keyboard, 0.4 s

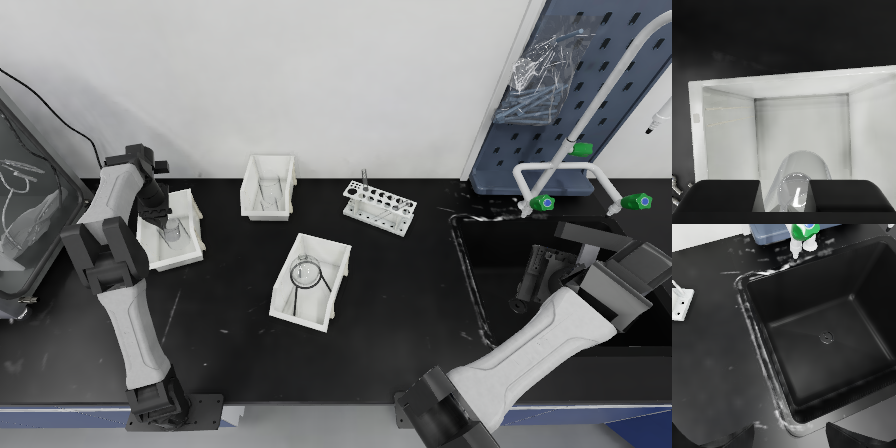R 390 565 276, 24 71 66, 94 0 -34, 62. L -506 718 566, -21 94 25, 95 14 27, 5. Camera 812, 0 78 62, 100 0 0

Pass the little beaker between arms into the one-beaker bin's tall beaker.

R> x1 L> f11 x5
